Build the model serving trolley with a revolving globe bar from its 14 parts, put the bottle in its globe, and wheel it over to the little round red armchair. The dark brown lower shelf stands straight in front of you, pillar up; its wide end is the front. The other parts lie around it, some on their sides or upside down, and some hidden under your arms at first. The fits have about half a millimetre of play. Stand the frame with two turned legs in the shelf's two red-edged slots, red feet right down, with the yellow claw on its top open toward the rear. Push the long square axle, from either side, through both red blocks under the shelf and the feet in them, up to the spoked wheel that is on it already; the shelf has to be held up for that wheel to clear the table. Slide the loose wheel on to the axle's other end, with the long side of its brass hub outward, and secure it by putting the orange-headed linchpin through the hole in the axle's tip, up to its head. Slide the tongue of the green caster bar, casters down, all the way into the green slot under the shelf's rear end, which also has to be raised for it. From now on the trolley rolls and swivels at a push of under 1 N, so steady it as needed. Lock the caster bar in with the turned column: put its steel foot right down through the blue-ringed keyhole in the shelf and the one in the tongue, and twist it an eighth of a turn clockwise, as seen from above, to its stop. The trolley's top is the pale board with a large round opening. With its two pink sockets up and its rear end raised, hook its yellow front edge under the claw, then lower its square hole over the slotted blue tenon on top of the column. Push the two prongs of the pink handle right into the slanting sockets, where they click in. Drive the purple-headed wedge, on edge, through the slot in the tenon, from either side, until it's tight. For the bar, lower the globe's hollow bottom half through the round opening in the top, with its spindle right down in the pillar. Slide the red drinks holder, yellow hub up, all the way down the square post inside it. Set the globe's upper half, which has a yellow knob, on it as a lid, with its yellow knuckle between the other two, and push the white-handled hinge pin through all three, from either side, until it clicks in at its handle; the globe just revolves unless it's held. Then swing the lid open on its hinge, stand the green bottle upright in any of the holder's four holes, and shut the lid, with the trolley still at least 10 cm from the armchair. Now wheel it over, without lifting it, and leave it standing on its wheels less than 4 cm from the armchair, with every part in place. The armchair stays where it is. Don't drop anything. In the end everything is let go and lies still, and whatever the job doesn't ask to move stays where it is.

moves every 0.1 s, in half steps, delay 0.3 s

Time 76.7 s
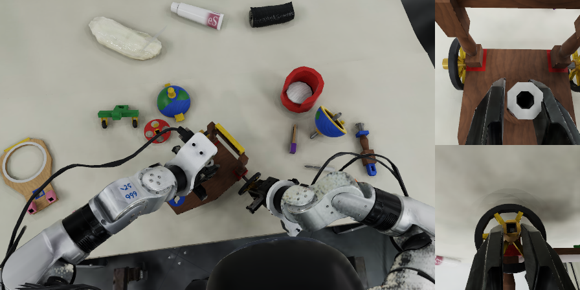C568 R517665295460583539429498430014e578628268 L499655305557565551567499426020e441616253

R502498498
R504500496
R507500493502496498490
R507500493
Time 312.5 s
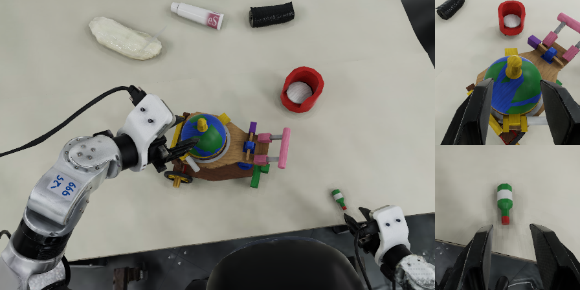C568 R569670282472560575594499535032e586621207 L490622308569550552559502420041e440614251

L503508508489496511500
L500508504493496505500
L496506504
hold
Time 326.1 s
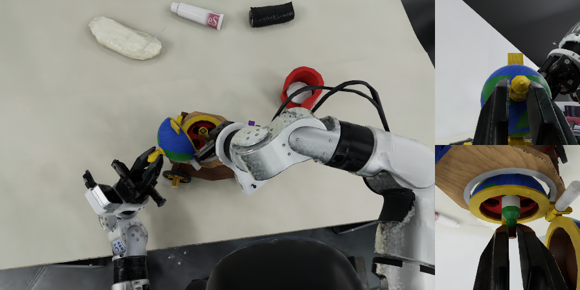C568 R495633310460580546424499435008e558600284 L476623297550426544565499424014e465652234

R498508500
R498510500
R498508500
R498508500
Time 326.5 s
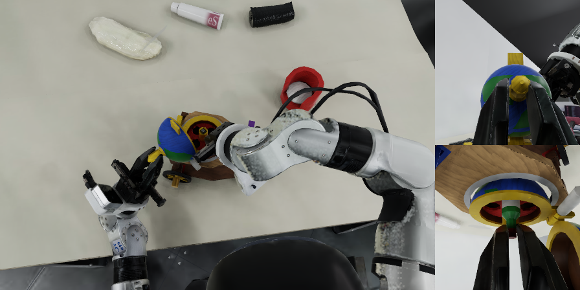C568 R495634310460580546424499436008e558601284 L476623297550426544565499424014e465652234

R498506500
R500504500
hold
hold
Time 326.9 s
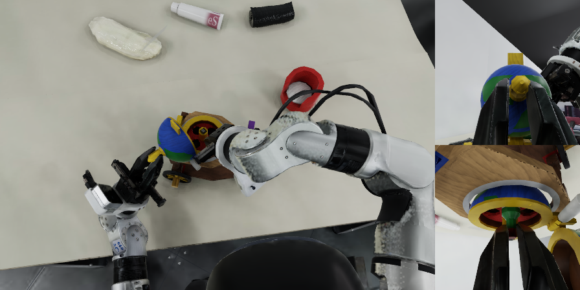C568 R495636310460580546424499436008e558601284 L476623297550426544565499424014e465652234

R500500500
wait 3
R500500500500500500516
R500500500500500500516
R500500500500500500511
hold
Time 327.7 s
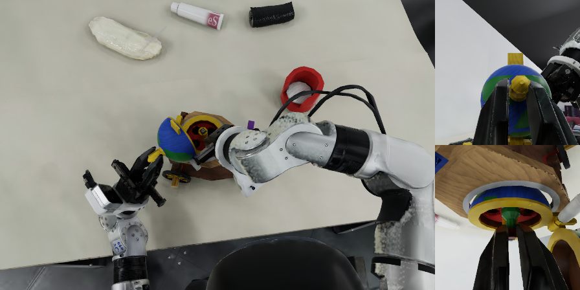C568 R495636310460579546424499435008e558602284 L476623297550426544565499424014e465652234

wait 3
R502486498
R502474496
R511460495
R519450496
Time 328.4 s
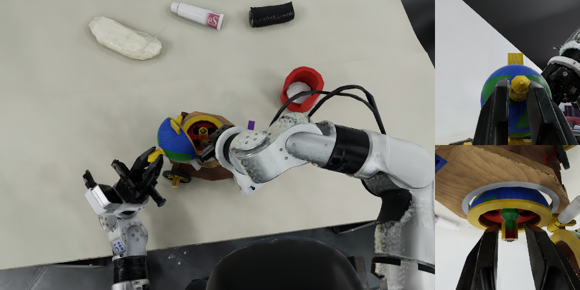C568 R495636310460580546424499435022e558602284 L476623297550426544565499424014e465652234

R532454500498510502507
R538464500496516504507
R532474502496516504500
R526482503497516506508
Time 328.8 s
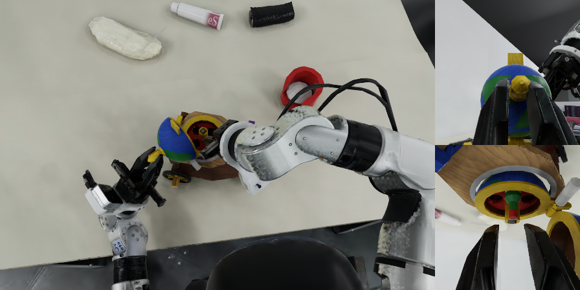C568 R498630309461580546423499436024e559598284 L476623297550426544565499424014e465652234

R524488505497514506508
R523492507498514504500
R520494504498512504500
R518494504498512504500
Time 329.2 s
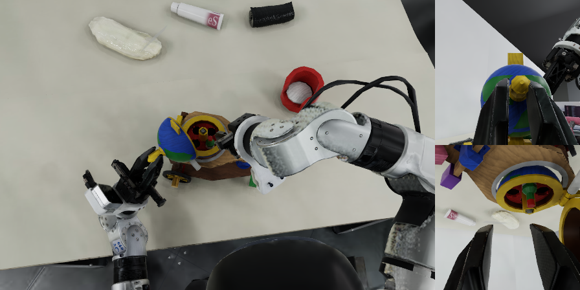C568 R503626310464580548418498443032e563596282 L476623297550426544565499424014e465652234

R518494504498510504500
R516496504498510502500
R515496506498510502500
R510496503498506502500
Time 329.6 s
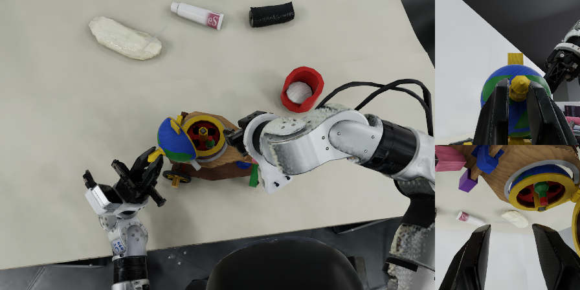C568 R507625311467580550414495449036e566596281 L476623297550426544565499424014e465652234

R506498503e507490495
R504498502e507490495
hold
hold
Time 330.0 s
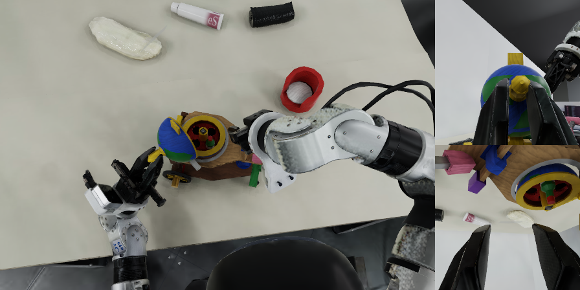C568 R509625311468580550412495453036e567596281 L476623297550426544565499424014e465652234

hold
hold
hold
hold
